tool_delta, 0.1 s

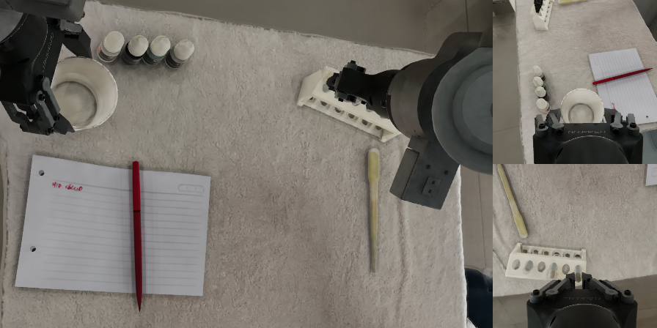R 381 633 202, 8 94 32, -98 1 20, 11. L 85 606 154, 49 87 -10, -20 0 -98, 69. Camera 700, 39 91 15, 92 -39 0

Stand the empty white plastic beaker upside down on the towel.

R500501501500500500493 L503500495500500500491
